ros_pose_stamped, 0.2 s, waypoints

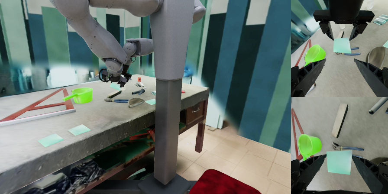R 347 92 126, 34 18 -92, -69 -63 -37, 70. L 276 171 143, 67 -34 -66, -68 -63 -37, 81. Camera -546 720 384, 67 -67 -31, -71 -71 0
right_pose: {position: {x: 0.3475, y: 0.0918, z: 0.1259}, orientation: {x: -0.894, y: 0.404, z: -0.118, w: 0.156}}
right_gripper: {position: 0.0704}
left_pose: {position: {x: 0.2759, y: 0.1713, z: 0.1425}, orientation: {x: -0.802, y: 0.432, z: -0.411, w: 0.012}}
left_gripper: {position: 0.0814}

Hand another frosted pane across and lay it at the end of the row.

right_pose: {position: {x: 0.3478, y: 0.0919, z: 0.1258}, orientation: {x: -0.893, y: 0.405, z: -0.120, w: 0.158}}
right_gripper: {position: 0.0576}
left_pose: {position: {x: 0.2889, y: 0.1457, z: 0.1399}, orientation: {x: -0.797, y: 0.439, z: -0.414, w: 0.007}}
left_gripper: {position: 0.0826}
